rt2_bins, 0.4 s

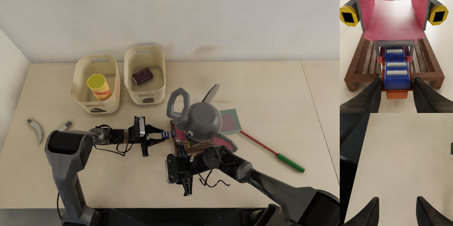R 148 12 140, -8 57 -82, 99 13 0, 37. L 311 56 73, 14 -93 -35, -99 -14 -1, 33. Camera 21 8 915, 42 1 -91, 0 -100 -1

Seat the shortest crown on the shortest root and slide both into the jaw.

0 128 128 128 128 128 128 155 128 128 128 128 128 128 186
